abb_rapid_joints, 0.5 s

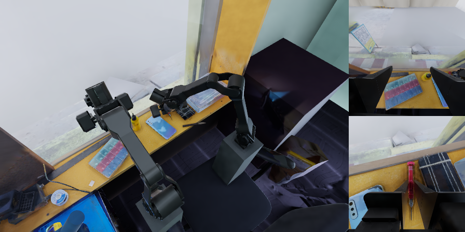R joints 36 113 69 -26 25 46, 379 -65 16, 49 -15 -86, -26 -97 2, 9. L joints -1 69 73 -43 1 0, 351 241 282, 77 -3 -63, -3 -100 1, 86. Camera -184 313 903, 46 -35 -82, -60 -80 0
T_ROB_R: MoveAbsJ [35.7,112.9,68.7,-26.0,24.6,46.1], vmax, fine, tool0;
T_ROB_R: g_MoveTo 8.7;
T_ROB_L: MoveAbsJ [-1.1,69.3,72.9,-43.3,0.5,0.0], vmax, fine, tool0;
T_ROB_L: g_MoveTo 86.0;

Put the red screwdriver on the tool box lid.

T_ROB_R: MoveAbsJ [36.9,104.9,73.5,-39.0,24.6,46.1], vmax, fine, tool0;
T_ROB_R: g_MoveTo 2.3;
T_ROB_L: MoveAbsJ [-7.0,70.6,73.7,-46.8,-4.3,-4.8], vmax, fine, tool0;
